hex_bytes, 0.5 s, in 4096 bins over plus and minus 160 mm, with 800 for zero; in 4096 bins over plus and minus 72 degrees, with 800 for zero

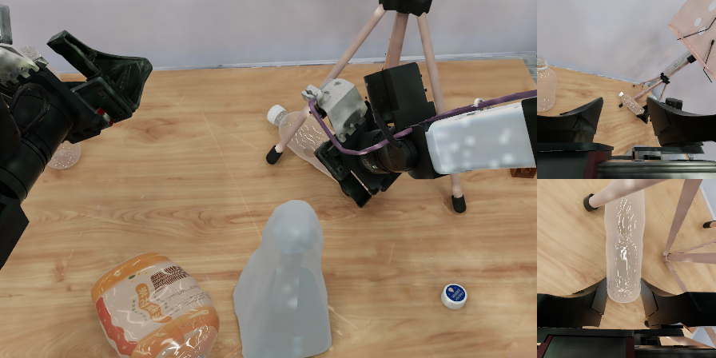R 135 674 591, -32 73 61, 68 -27 68, 56. L -176 439 529, 28 -5 96, 78 -57 -26, 88. Camera 707, 0 76 65, 100 0 0

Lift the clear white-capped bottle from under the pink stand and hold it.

6B67F767E8137E4824D22800800800800800800060
